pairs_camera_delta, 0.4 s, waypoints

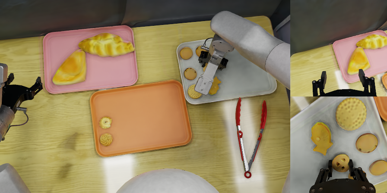R 214 -103 1187, 0 25 97, -93 -35 9, 35. L -335 -45 1003, 12 -63 77, 99 13 -4, 71. Camera 1140, 0 -26 -97

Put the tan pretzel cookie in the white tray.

R: position x=+0 y=-1 z=-2 rotation rx=+0.0 ry=+0.2 rz=-0.4 grip=+18
